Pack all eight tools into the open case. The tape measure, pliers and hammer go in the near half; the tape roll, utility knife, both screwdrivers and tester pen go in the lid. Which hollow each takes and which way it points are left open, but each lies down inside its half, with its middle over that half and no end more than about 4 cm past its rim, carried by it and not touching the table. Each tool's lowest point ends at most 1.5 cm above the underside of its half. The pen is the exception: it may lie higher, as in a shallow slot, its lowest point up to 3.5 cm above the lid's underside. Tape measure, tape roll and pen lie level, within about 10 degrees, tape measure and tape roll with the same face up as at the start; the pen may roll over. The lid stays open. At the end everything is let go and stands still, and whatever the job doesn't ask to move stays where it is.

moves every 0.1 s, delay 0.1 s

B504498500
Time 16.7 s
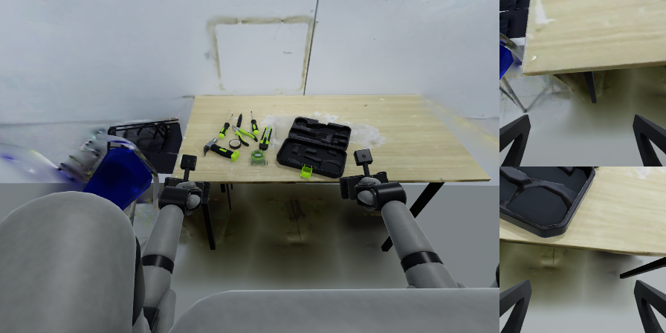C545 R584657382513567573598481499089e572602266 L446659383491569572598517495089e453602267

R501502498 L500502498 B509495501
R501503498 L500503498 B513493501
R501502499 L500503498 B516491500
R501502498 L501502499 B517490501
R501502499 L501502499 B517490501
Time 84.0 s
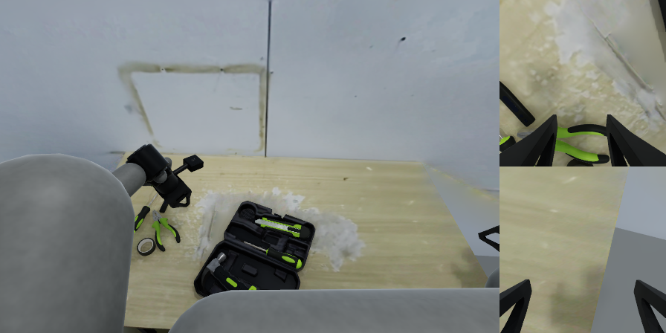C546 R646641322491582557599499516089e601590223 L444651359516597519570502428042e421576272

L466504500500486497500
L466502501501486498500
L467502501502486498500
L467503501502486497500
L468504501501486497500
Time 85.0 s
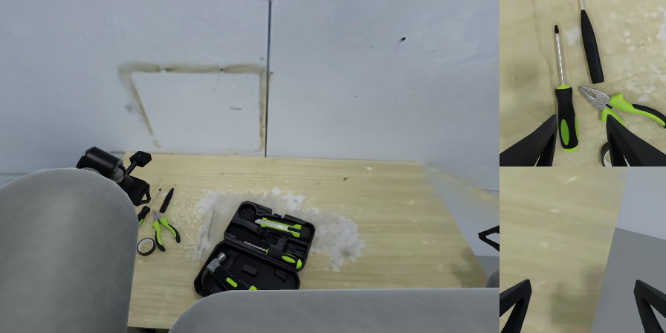C546 R646641322491582557599499516089e601590223 L413652362510595531593502464042e421580268

L491503502502495498500
L498507502
L498509501
L497508501
L498506502
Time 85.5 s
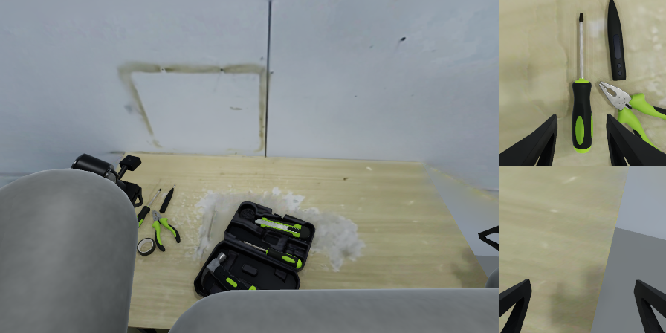C546 R646641322491582557599499516089e601590223 L407656362509594533596501471042e422582268

L499504503
L500505502
L503506502
L504507502
L504504502
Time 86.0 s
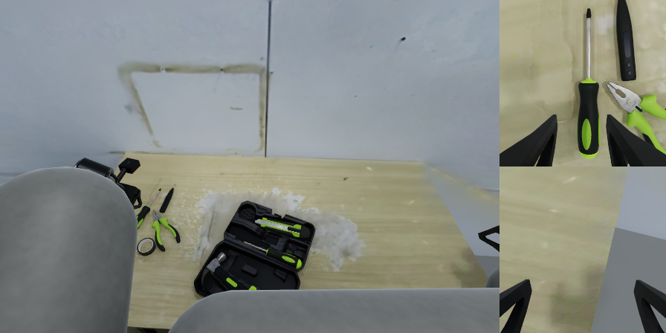C546 R646641322491582557599499516089e601590223 L406659362508594533596502471042e423582269

L503500502
L502498502
L502499502
L502499502
L502499501
L502499501
L502500500
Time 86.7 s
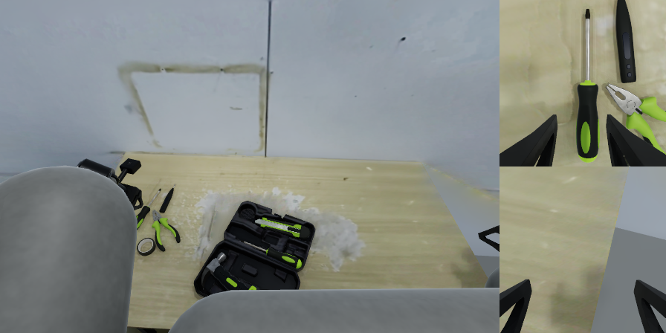C546 R646641322491582557599499516089e601590223 L406659362509594533596501471042e424583270

hold
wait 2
L502508499
L502516499500499500500
L502522497
L502522498
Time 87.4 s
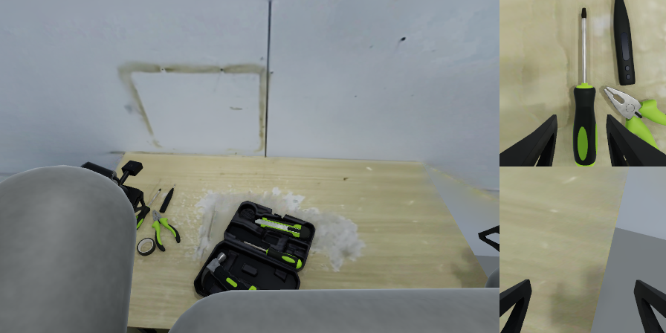C546 R646641322491582557599499516089e601590223 L407663362510594533596500470042e425584271

L499518500
L498515501
L498512502
L499511501
L498508500
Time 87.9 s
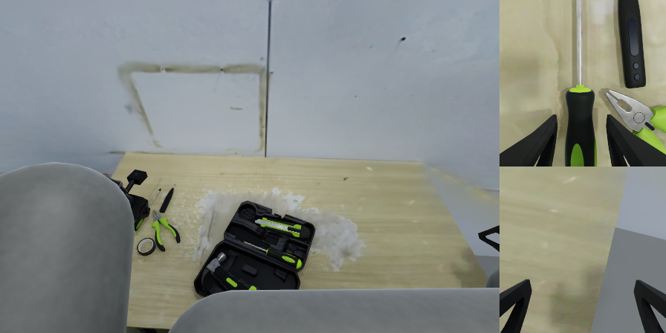C546 R646641322491582557599499516089e601590223 L408671362511594533596499471042e429586273

L498505501
L498502501500499502487
L499501501500499502487
L500501500500499501463
L499500500500499501472
